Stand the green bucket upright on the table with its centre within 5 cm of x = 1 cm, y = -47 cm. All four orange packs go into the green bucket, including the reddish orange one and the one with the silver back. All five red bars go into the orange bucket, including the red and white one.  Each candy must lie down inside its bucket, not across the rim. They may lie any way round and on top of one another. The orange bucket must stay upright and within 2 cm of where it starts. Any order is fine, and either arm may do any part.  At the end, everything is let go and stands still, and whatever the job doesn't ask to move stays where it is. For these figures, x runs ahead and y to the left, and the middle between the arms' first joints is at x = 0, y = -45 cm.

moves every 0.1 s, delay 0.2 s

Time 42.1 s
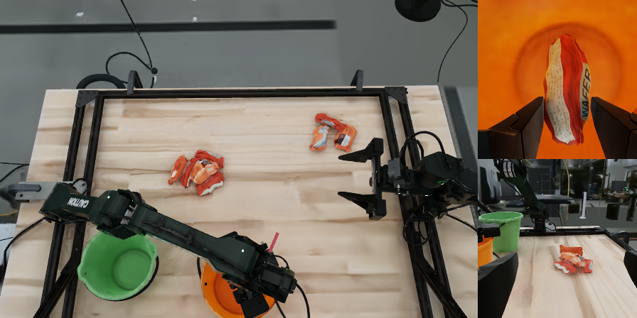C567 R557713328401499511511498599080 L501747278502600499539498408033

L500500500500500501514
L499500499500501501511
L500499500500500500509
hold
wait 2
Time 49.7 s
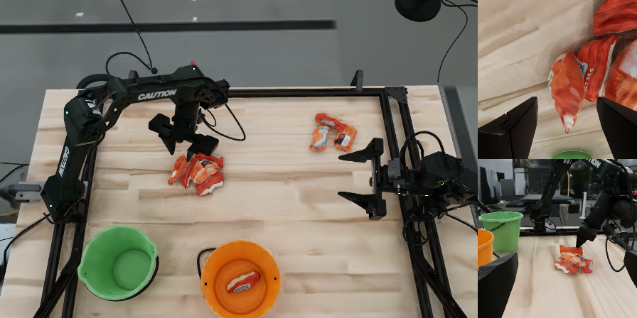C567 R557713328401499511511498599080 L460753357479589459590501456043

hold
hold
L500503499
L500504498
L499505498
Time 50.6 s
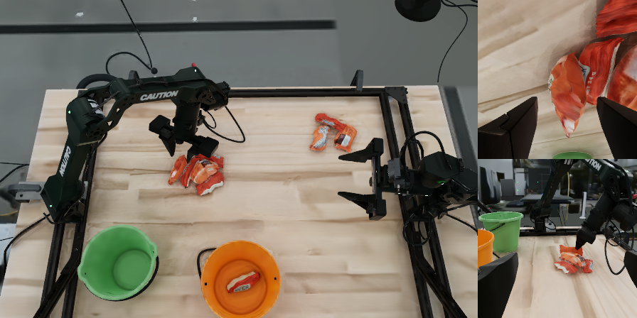C567 R557713328401499511511498599080 L459755356479589459590501456043

L500503499
L499503499
L499504499
L500505499
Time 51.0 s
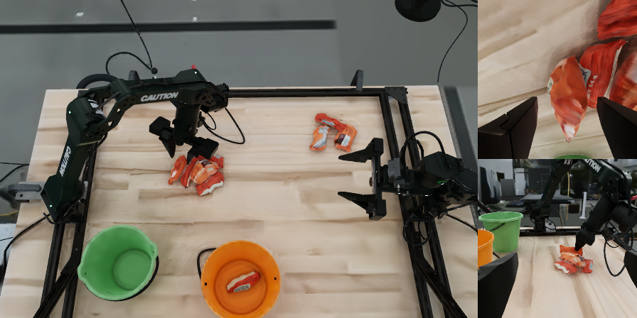C567 R557713328401499511511498599080 L459756356479589459590501456043

L500503500
L500504500
L500504499
L500505499
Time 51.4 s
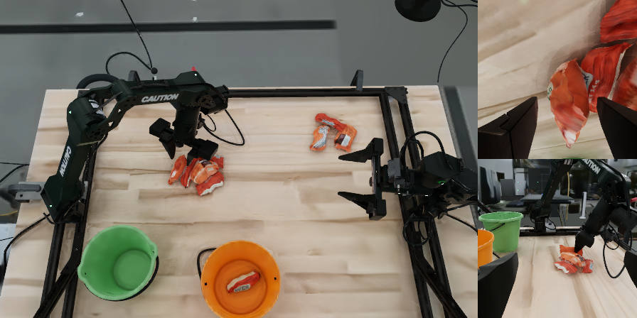C567 R557713328401499511511498599080 L459758356479589459590501456043

L499504499
hold
hold
hold
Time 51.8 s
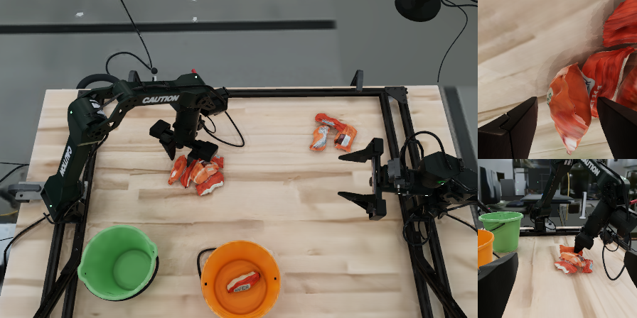C567 R557713328401499511511498599080 L459759355479589459590501456043

hold
L501500500500500499485
L500500500500500500485
L500499500500500500490
hold
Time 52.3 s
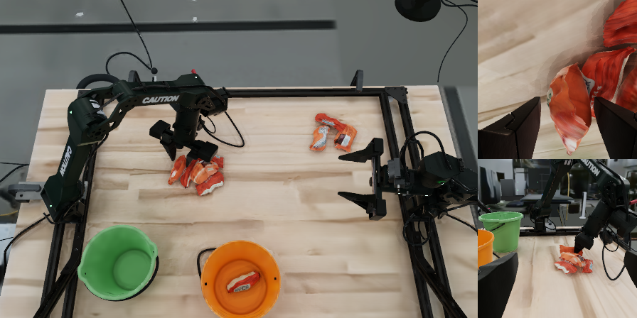C567 R557713328401499511511498599080 L459759355479589459590501456030

hold
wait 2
L497500501
L495500502
L495500502
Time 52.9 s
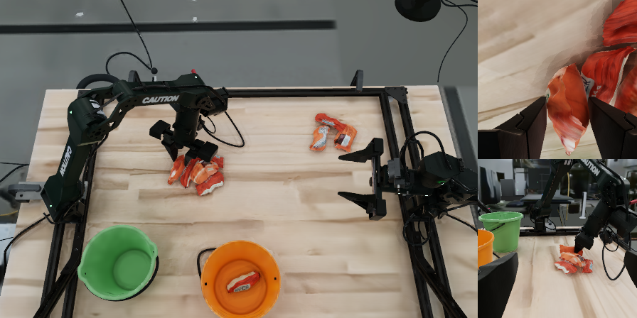C567 R557713328401499511511498599080 L459759355479589459590501456029

L496500503
L496500503
L495500502
L496500502
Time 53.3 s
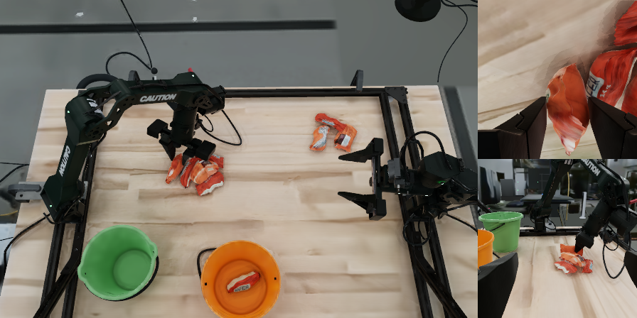C567 R557713328401499511511498599080 L457759356479589459590501457029

L498500501
hold
hold
hold
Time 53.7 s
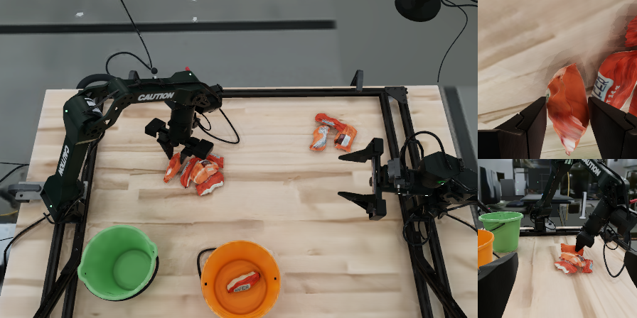C567 R557713328401499511511498599080 L456759357479589459590501457029

hold
L499500500500500500511
L500500500500500500511
L500501500500500500507
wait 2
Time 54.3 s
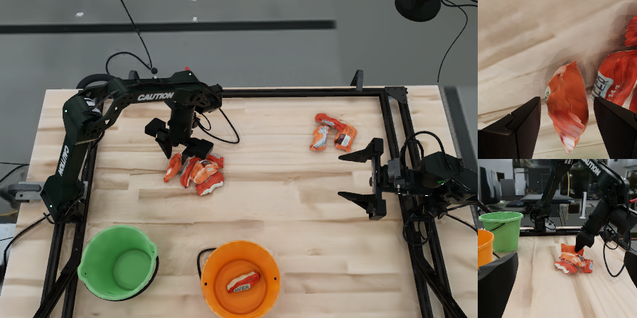C567 R557713328401499511511498599080 L456759357479589459590501456038

hold
L499502499
L499504498
L499505498
L500503499
L500503498
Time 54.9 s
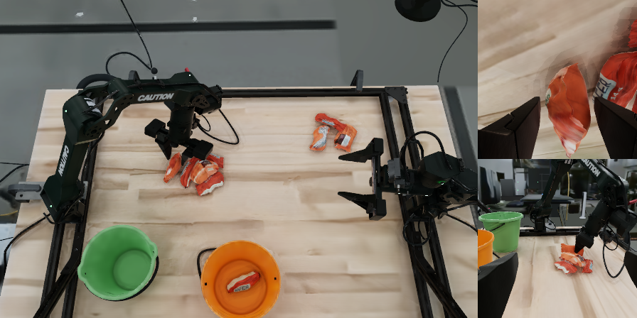C567 R557713328401499511511498599080 L456760356480589459590501456038

L499504498
L499505498
L499504498
L499504498
